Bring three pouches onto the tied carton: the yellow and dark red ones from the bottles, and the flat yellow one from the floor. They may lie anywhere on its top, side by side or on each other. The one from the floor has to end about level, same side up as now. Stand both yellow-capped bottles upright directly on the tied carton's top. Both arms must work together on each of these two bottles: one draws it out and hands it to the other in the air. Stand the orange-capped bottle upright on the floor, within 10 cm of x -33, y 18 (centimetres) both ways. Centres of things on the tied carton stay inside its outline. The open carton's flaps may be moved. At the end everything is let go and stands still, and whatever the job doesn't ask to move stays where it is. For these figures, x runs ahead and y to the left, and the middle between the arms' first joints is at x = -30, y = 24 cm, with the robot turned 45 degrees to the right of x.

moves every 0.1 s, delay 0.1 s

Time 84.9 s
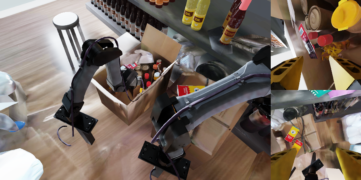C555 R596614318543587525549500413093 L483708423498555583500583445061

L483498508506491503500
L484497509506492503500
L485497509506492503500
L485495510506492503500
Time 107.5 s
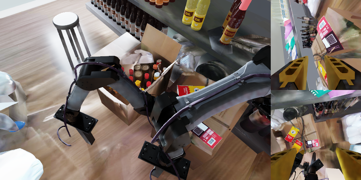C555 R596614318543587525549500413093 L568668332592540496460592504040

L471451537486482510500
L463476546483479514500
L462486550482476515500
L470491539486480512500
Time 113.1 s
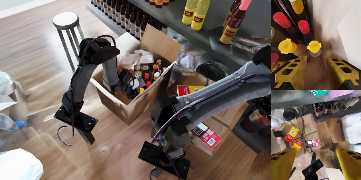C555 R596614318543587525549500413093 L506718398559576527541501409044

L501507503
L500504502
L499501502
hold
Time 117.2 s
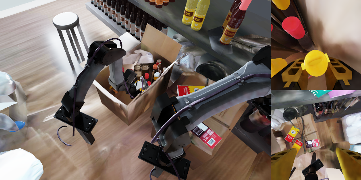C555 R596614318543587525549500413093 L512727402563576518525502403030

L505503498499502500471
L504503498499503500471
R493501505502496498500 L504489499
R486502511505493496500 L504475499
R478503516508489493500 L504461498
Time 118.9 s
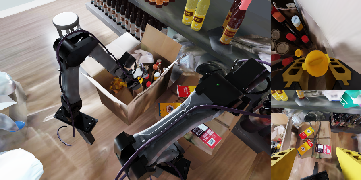C555 R574619331544569558576505435093 L507696397557581514526498403029

R478497524512486491500 L509427510505501492490
R483495519511490493500 L512431513506501490490
R483493519512490493500 L513428514507499490490
R482493521512490493500 L512428512506498491490
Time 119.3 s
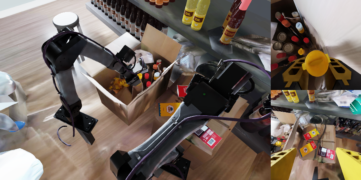C555 R567620336540562567584504446093 L506685397557581513526498403029

R476497523513488493500 L510424510505497492490
R482495518511491494500 L510431511506497491490
R484493517512493494500 L511428511506496491490
R484493518513493494500 L510427509506495491490
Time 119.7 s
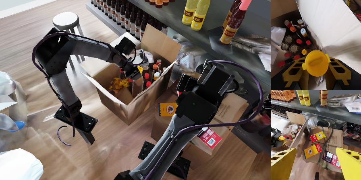C555 R558621341532554578591505459093 L506673398557581515528498404029

R478496521513491494500 L510421507506494492490
R487494515511495495500 L510430508507495491490
R496490511510499495500 L509440509507496490490
R493490513511499495500 L508439509507495491490
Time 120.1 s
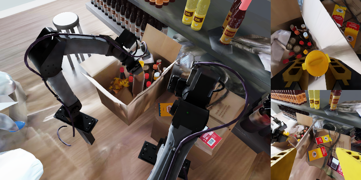C555 R550623345524547585596504471093 L508663397556581517532498405029

R484494517512495495500 L507431507506494492490
R474496520514491495500 L509417507507493490490
R486493514512496497500 L510423508509494488490
R496488510511501497500 L507434508509495488490
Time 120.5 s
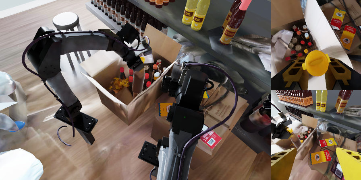C555 R543625349516542590598503481093 L508655397554582519536498407029

R492487513512499498500 L505435506508495490490
R480492517514495498500 L504429504507493492490
R470497520515491498500 L507417504508493490490
R482493515513496499500 L508426506508494489490
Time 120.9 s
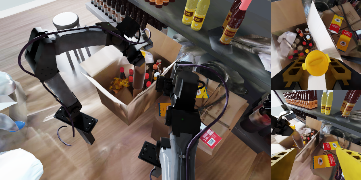C555 R537626353509536593599502489093 L509645397553582522540499408029

R494486510512501500500 L504441506507495490490
R490483513514500500500 L501443504506494492490
R479489517515495500500 L500435501506493492490
R468495520515491500500 L504421500508492491490
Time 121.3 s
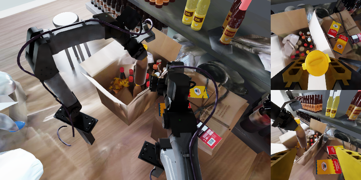C555 R531627356503530595600501496093 L510635396553581525544499410029

R478493517513494501500 L506429503508494489490
R478491521514495501500 L505435503507493491490
R478491523515495501500 L502444503505493493490
R474493524514493501500 L500446502505492494490
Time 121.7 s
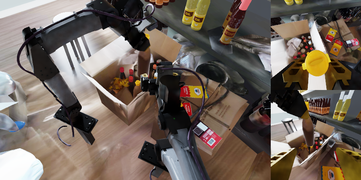C555 R522630361493523597600500507093 L512620394555578529547500412029

R478492522513494501500 L500446502506493493490
R486485516513497502500 L499453503506494492490
R490483514513498502500 L499463506506495493490
R493486513511499501500 L499470507506496493490
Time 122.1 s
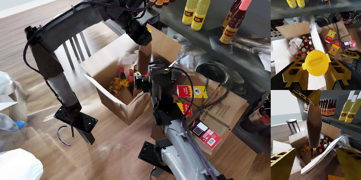C555 R516633367487519597599500513093 L512613393553579531550500414029

R495489513509499501500 L500473508506497493490
R495491512508499500500 L502470508507497492490
R495493511507499500500 L503468508507498490490
R495494510506499500500 L503467508507498490490
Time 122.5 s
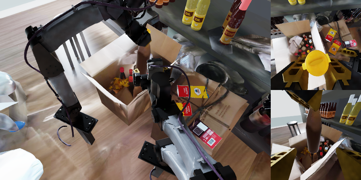C555 R514633371486516598599500514093 L511614393551581531551500414029

R496493509506499500500 L503467508507498490490
R496493509506499501500 L503467508507498490490
R496492506506499501500 L503467508507498490490
R497491504506499501500 L503467508508498490490
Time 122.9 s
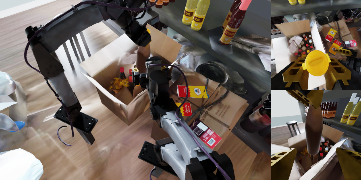C555 R514634373486516598599500514093 L511614393551581531551500414029

R498490502505499501500 L504470508507498491490
R498492501505499500500 L503477506506498493490
R498494501504499500500 L502481506505499494490
R499494501504499500500 L502483506505499494490
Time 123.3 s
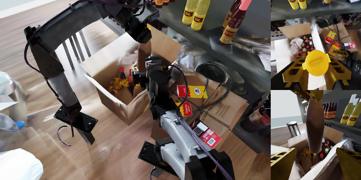C555 R513633374486514598599500514093 L512610393553578533552501415029

R498494501504499500500 L502483505505499494490
R498494501504499500500 L503483505505499494490
R498494501504499500500 L503483505505499494490
R499494501504500500500 L502483505505499494490
R499494501504500500500 L502483505505499494490
R499494501504499500500 L502483505505499494490
R498494501504499500500 L502483505505499494490
R498494501504499500500 L502483505505499494490
R498494501504499500500 L503483505505499494490
R499494501504499500500 L502484504504499494490
R499494501504499500500 L501486502503500495490
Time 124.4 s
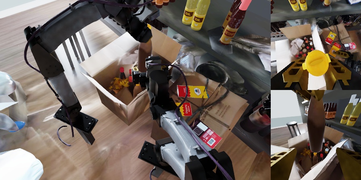C555 R513633374486514598599500514093 L512609394554577534552501415029

R498494501504499500500 L500488501503500496490
R498494501504499500500 L499488501502500497490
R498494501504499500500 L499488500502500497490
R498494501504499500500 L499489500502500497490
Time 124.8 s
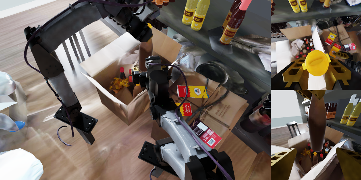C555 R513633374486514598599500514093 L513608394555576535552501415029

R498494501504499500500 L499492500502500498490
R498494501504499500500 L499493500
R499494501504500500500 L498493500
R499494501504499500500 L498493500
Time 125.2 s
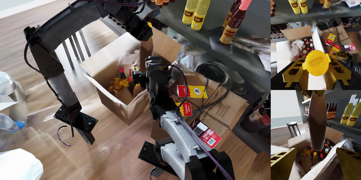C555 R513633374486514598599500514093 L513608394555576535552501415029

R499496501503500500500 L499493500
R499497501 L499493500
R499498500 L499493500
R499498500 L499493500
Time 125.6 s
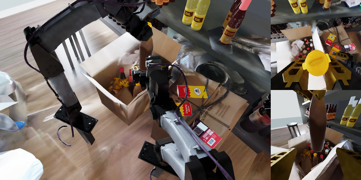C555 R513632374486513598599500514093 L513608394555576535552501415029

R498497513 L499493500
R497496525 L499493500
R497492536 L499494500
R498482539505499501500 L499495500
R498471530509499502500 L499496500
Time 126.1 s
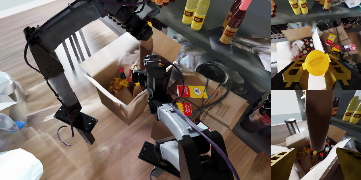C555 R513639381487520597599499514093 L513607394556575536553501415029

R497467526511498502500 L499496500
R497472523510498502500 L499496500
R498477523508499501500 L499496500
R499479521507499501500 L499496500
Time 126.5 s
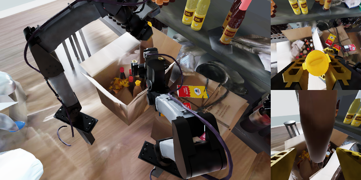C555 R512636388486517598599500514093 L513607394556575536553501415029

R499478517507499501500 L499497500
R500479516507500501500 L499497500
R500480515506500501500
R499481515506500500500
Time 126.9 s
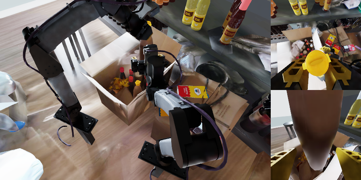C555 R512635392486516598599500515093 L513606394556574536553501415029

R500482515506500500500
R500483514506500500500
R501483511505500501460
R501483508505500501460
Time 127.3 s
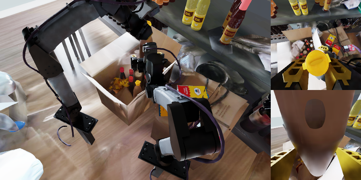C555 R511635395486516598599500514084 L513606394556574536553501415029

R501482506505499501460
R500483506505499501460
R500483506505499501460
R499483506505499501460
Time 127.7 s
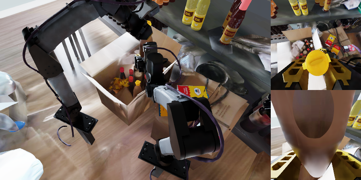C555 R512635395486516598599500514060 L513606394556574536553501415029

R499483506505499501490
R499483506505499501490
R499483506505499501490
R499483506505499501490
R499484505505499501490
R499485503505500501490 L500503499
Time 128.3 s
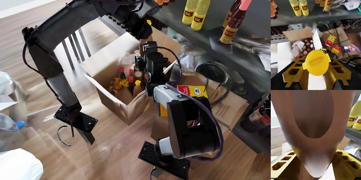C555 R512634396486515598599499515060 L513605395557574537553502415029

R499487502504500502490 L501504498
R499488502504500502490 L501505498
R499488502504500502490 L501505498
R499488502504500502490 L501505498
R499488502504500502490 L501505498
R499488502504500502490 L501505498
R499488502504500502490 L501505498
R499489501504500502490 L500505498
R499489501504500502490 L500505498
R499490501504500502490 L500505499
R499489501504500502490 L500506499
R499490501504500502490 L500506499
R499490501504500502490 L500506498
R499490501504500502490 L500506499
R499490501504500502490 L500506499
R499490501504500502490 L500506499
R499490501503500502490 L500506498
R499490500503500501490 L500506499
R500490500503500501490 L499506499
R500490500503500501490 L499506499498500501528
R500491500503500501490 L500506498498500501528
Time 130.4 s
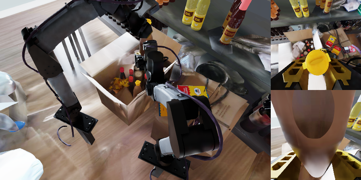C555 R512633397486515598599499515060 L513604395557573538553502415030

R499491500503500501490 L500507498498500502524
R500491500503500500490 L496515496495500505500
R500490500504500500490 L494520496494500507500
R501490500504500500490 L494523495493500508500
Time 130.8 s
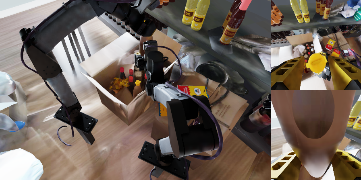C555 R512634397485515598599500515060 L514600396562567541553502415056

R500490500504500500490 L494523494493500509500
R501479500507500500490 L484513488493500509500
R501468500510500500490 L474502483493500509500
R514466493511503500490 L464503486493500510500
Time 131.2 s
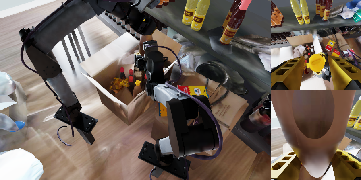C555 R511634397485515598599501515060 L514597396563566542553502415056

R527465486512506500490 L456509489492500511500
R536465480512508500490 L455519494490500513500
R543469477511509500490 L464527496489502514500
R545481478507509499490 L474533496488503514500
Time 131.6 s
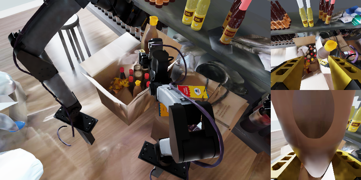C555 R518628395490509599599501510060 L504588397563562546556504417056

R546492481504508498490 L479537495487504513500
R534499484502506498490 L483536494487504512500
R532501483501505498490 L487534490487504511500
R532499482502505498490 L491535488487504511500
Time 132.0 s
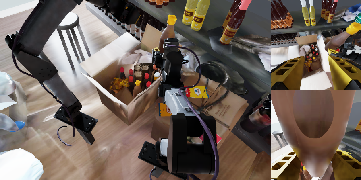C555 R533625392500506600600502499060 L499588400562563546556505418056

R538496481502505498490 L493535487487504511500
R533494483503505497490 L493535488487503511500
R531494483503505497490 L492535489487502511500
R530496484503504497490 L492535489487502511500
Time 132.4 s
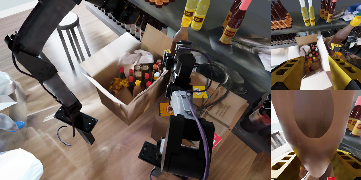C555 R546626390508507599600502491060 L499588399563563545555505417056

R535496482503505497490 L492536489487502511500
R530496484503505497490 L492535489487502511500
R529498484502505496490 L492535489487502511500
R529500485502503496490 L493536489487502511500
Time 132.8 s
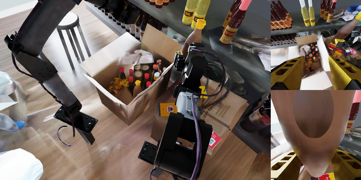C555 R557626387515507599599503484060 L499588399563563546555505417056

R534501485502504496490 L492536489487502511500
R530502488502504496490 L493536489487502511500
R529503490502504496490 L493536489487502511500
R529502490503503495490 L493537490487502512500
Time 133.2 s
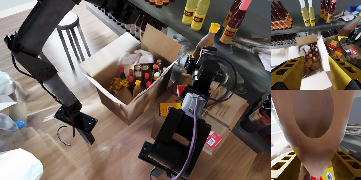C555 R570628383523508597597505477060 L499588399563563546555506417056

R536499488503504494490 L493537490487502512500
R530496490504504494490 L493537490487502512500
R529495491504504493490 L493537490487502511500
R529492492505503492490 L493537490487502511500
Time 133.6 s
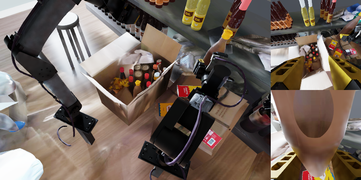C555 R581633380529511595595507470060 L499588399563563545555506416056

R536492491505504492490 L493535491487501511500
R532489491505504491490 L493531491488501510500
R532487492505504490490 L493530491489501509500
R532485493505503489490 L494529492489501509500
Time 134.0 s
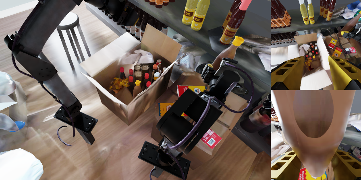C555 R591638377534513593593508465060 L498590398562565544554505416056

R538486492505503489490 L494528492489501509500
R532486493504503490490 L494528492489501509500
R531488492504503490490 L494528492489501509500
R531489493503503490490 L494528493490501509500
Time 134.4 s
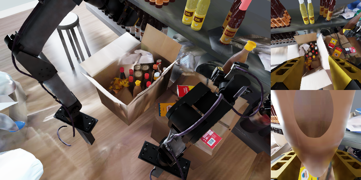C555 R604640374540512591591509459060 L498590398562565544554505416056

R538492492503504489490 L494527493490501509500
R532491492502504490490 L495526494490501508500
R531493491502504490490 L495525494491501508500
R531495491501503490490 L496524494491501508500
